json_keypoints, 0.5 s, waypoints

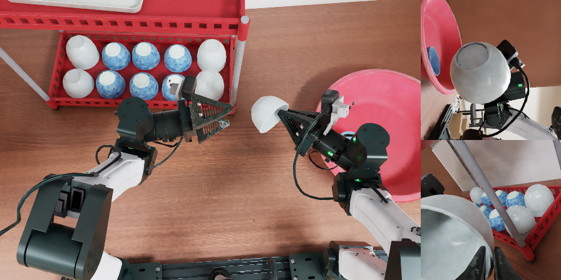R 322 -146 203, 69 72 -10, 59 -64 -49, 6. L 313 -11 232, 10 -99 2, -9 1 100, 96. Camera 33 38 899, 33 -2 -95, -6 -100 0
{"right": {"points": [239.8, -232.4, 215.7, 314.5, -137.8, 209.5, 329.7, -154.2, 196.8]}, "left": {"points": [300.7, 108.5, 229.3, 307.7, -10.1, 289.7, 318.1, -11.6, 174.1]}}

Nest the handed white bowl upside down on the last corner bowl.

{"right": {"points": [252.4, -205.6, 216.8, 312.1, -101.0, 221.1, 327.0, -111.2, 211.5]}, "left": {"points": [308.4, 90.1, 235.1, 314.6, -28.1, 296.5, 316.1, -31.2, 180.3]}}
